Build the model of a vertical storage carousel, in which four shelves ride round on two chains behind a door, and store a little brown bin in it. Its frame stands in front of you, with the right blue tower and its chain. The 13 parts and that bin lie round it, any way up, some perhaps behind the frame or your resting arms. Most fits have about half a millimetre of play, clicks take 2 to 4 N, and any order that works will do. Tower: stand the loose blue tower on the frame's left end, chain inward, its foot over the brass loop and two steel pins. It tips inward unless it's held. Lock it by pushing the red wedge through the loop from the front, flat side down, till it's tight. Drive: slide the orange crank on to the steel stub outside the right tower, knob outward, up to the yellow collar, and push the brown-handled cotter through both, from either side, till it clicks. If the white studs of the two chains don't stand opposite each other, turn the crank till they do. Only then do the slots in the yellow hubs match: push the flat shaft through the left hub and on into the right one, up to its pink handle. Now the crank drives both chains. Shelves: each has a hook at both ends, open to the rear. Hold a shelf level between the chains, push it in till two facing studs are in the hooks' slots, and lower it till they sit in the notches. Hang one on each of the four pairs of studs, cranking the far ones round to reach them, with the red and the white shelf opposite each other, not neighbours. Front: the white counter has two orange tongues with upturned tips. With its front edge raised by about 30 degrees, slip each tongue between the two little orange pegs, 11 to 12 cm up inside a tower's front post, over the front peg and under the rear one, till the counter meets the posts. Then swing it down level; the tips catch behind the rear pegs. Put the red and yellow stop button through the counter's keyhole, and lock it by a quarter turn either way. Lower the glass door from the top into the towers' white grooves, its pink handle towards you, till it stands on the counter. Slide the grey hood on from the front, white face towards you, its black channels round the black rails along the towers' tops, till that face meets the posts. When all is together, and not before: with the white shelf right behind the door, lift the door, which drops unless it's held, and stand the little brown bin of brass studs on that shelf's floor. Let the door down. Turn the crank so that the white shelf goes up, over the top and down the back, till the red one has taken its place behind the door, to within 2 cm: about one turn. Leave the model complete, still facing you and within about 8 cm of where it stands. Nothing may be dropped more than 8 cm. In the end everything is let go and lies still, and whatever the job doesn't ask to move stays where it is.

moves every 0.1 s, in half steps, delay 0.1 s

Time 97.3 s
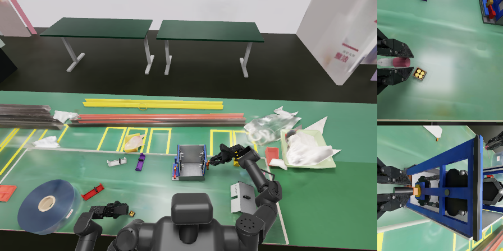C550 R543796407429570499499500600018e602737322 L401809331528591532506531405022e396733228

L517460546532498476490
L515458545530496475490
L513458544529494476490
L513456544528494474490
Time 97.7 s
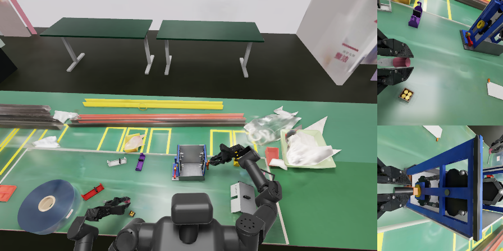C550 R543796407429570499499500600018e602737322 L406799342543573553515552416022e399738229

L516458540527492472490
L515462538525492471490
L516462536523492470490
L514460536522490469490
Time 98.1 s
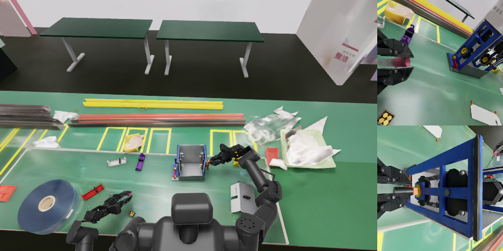C550 R543796407429570499499500600018e602737322 L409792349552554566529561426022e401743230

L513460534522488469490
L511462532520490468490
L511464532519490467490
L510464531517488465490
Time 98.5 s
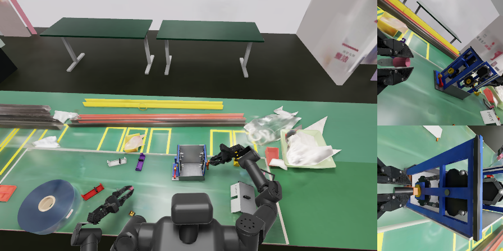C550 R543796407429570499499500600018e602737322 L411783357556528578551562440022e405750233

L509466529515488464490
L508468527515490464490
L508470527515490464490
L506474526513490465490
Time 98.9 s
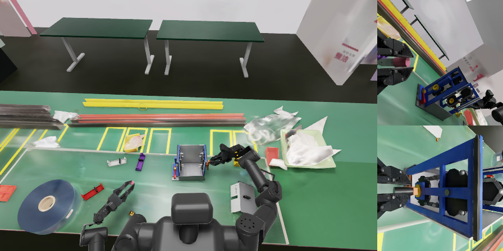C550 R543796407429570499499500600018e602737322 L412776363554505584570552451022e409756237

L506474526509492462490
L504476525509492462490
L504482525508492461490
L503486524506492460490
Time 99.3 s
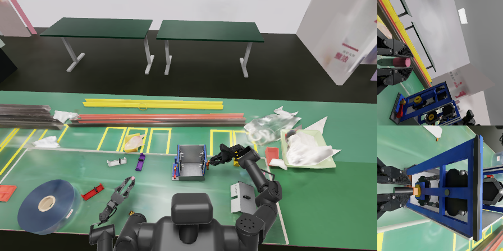C550 R543796407429570499499500600018e602737322 L413771368548486587585533459022e413761240

L503488524505494462490e508512513
L503490524503494461490e504508512
L504496522500496461490
L504500522498496462490
